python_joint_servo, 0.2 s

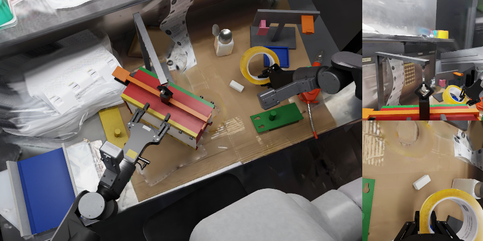R joints 47 99 -78 -117 12 7 24, 368 -342 83, 50 25 -83, 86 -7 50, 19. L joints -24 61 59 -121 -53 -8 -5, 390 3 230, 52 -85 -5, -85 -52 5, 53. Camera 135 75 1077, 24 -13 -96, -49 -87 0
right.servo_j([0.812, 1.719, -1.366, -2.041, 0.209, 0.115, 0.427])
right.gripper.move(0.019)
left.servo_j([-0.418, 1.067, 1.036, -2.108, -0.926, -0.142, -0.086])
left.gripper.move(0.053)

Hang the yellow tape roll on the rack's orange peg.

right.servo_j([0.777, 1.801, -1.424, -2.102, 0.092, 0.115, 0.243])
right.gripper.move(0.000)
left.gripper.move(0.054)
